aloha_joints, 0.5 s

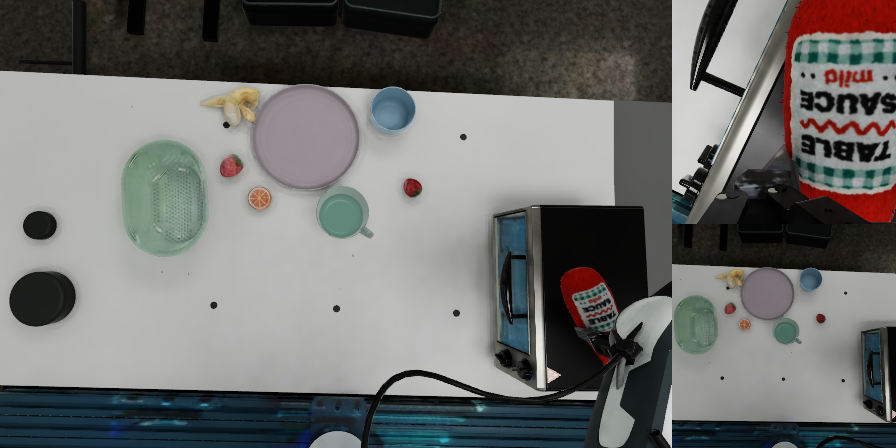R joints -26 11 -28 -113 5 122 -83, 356 -464 259, -1 0 -100, 44 -90 -1, 63. Camera 458 44 1036, 8 -3 -100, 4 -100 3
[-0.456, 0.200, -0.480, -1.973, 0.085, 2.121, -1.452, 0.76]

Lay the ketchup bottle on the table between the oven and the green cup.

[-0.359, 0.053, -0.447, -2.140, 0.005, 2.164, -1.113, 0.40]
